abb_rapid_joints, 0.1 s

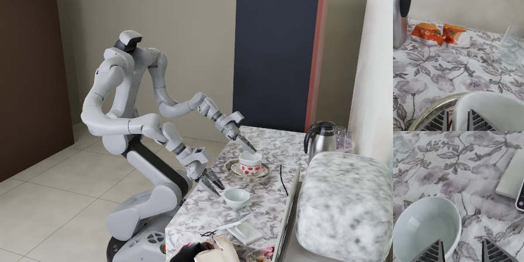R joints -63 -59 -5 -97 91 -52 -20, 474 -362 96, 64 19 -75, -4 -96 -27, 40. L joints 63 -1 18 -112 -39 55 39, 515 28 133, 81 -15 -57, -2 -97 23, 20. Base. Camera 914 -1663 865, -36 87 -34, 92 39 0
T_ROB_R: MoveAbsJ [-62.5,-58.9,-5.2,-97.0,91.0,-52.4,-20.5], vmax, fine, tool0;
T_ROB_R: g_MoveTo 39.8;
T_ROB_L: MoveAbsJ [62.6,-1.5,17.5,-111.6,-38.6,55.4,39.1], vmax, fine, tool0;
T_ROB_L: g_MoveTo 20.1;
Set_base [0.0,0.0,0.0];

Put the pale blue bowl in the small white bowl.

T_ROB_R: MoveAbsJ [-57.5,-55.6,-11.4,-92.1,85.1,-50.6,-17.3], vmax, fine, tool0;
T_ROB_R: g_MoveTo 40.3;
T_ROB_L: MoveAbsJ [63.0,-1.7,14.4,-117.1,-41.3,61.2,41.1], vmax, fine, tool0;
T_ROB_L: g_MoveTo 21.5;
Set_base [0.0,-0.1,0.0];
